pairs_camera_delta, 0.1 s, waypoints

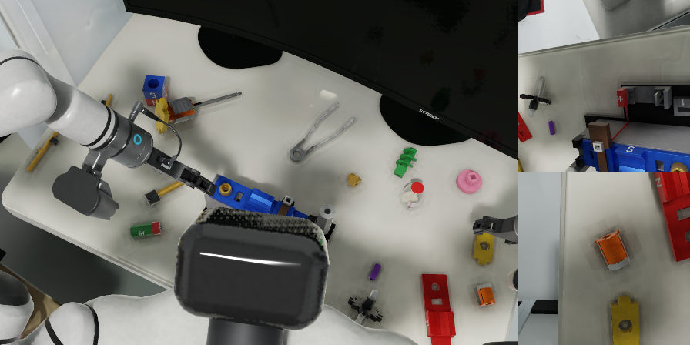R 407 105 941, 3 18 98, -95 -29 9, 46. L -93 18 856, 52 36 78, -74 -27 62, 36. Camera 981, 0 -42 -91

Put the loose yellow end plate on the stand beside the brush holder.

R: position x=+10 y=-6 z=+9 rotation rx=-0.4 ry=+1.0 rz=-2.7 grip=-1 | L: position x=-16 y=+2 z=+0 rotation rx=+1.1 ry=+3.7 rz=-3.3 grip=+1
